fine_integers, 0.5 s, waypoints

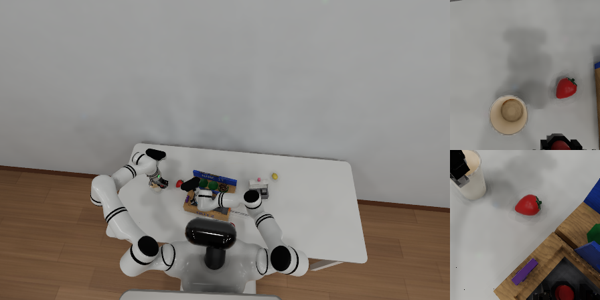R 355 125 85, 32 20 -93, 54 -84 0, 41. L 396 313 163, 11 -2 -99, -21 -98 0, 32. Camera -112 -28 1396, 51 1 -86, 4 -100 1
35462,12542,8548,-28610,-8438,-5651,4132,39635,31257,16251,31062,-3269,1701,3181

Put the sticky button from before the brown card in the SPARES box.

35415,12446,7463,-28628,-8407,-5635,4260,39626,31256,16250,31062,-3270,1713,2140
